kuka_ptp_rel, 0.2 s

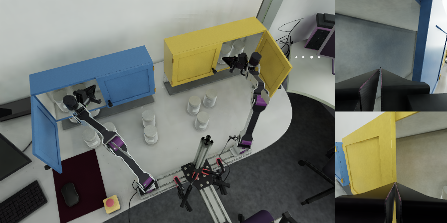R joints -32 113 81 26 -70 -4, 499 -406 295, 79 62 -5, 61 -79 -3, 0. L joints 26 128 107 15 70 6, 575 394 305, 72 -69 -3, -69 -72 1, 0. Camera -294 315 1273, 49 -21 -85, -38 -92 1

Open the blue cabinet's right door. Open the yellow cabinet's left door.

R: PTP_REL {A1 2.25, A2 9.47, A3 13.87, A4 -0.14, A5 -2.08, A6 3.36}
L: PTP_REL {A1 -1.47, A2 0.39, A3 -1.25, A4 4.86, A5 2.24, A6 -3.30}
